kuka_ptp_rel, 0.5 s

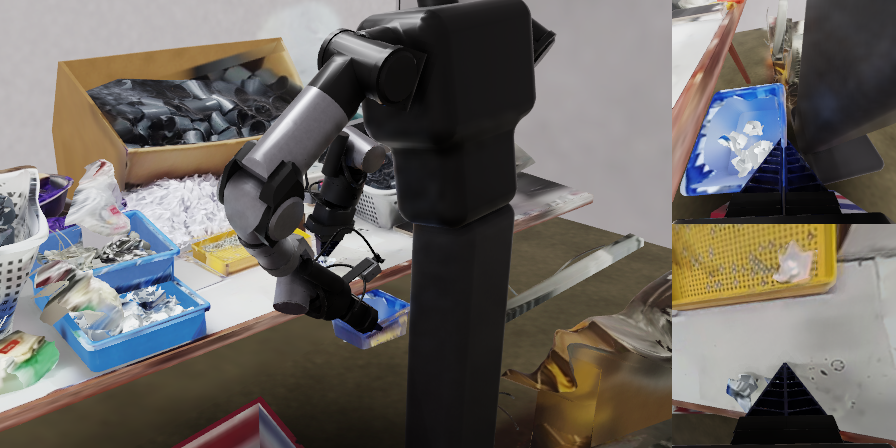R joints -46 -24 70 -100 -27 75 3, 295 14 16, 30 16 -94, -15 -97 -21, 0. L joints -15 52 -76 -90 -56 -22 35, 79 64 -48, -12 -79 -61, -98 19 -5, 4. Camera -890 1245 816, 63 -68 -38, -74 -68 0

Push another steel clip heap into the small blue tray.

R: PTP_REL {A1 5.71, A2 1.08, A3 1.09, A4 -6.65, A5 2.23, A6 4.72, A7 1.86}
L: GRIP(0.0)
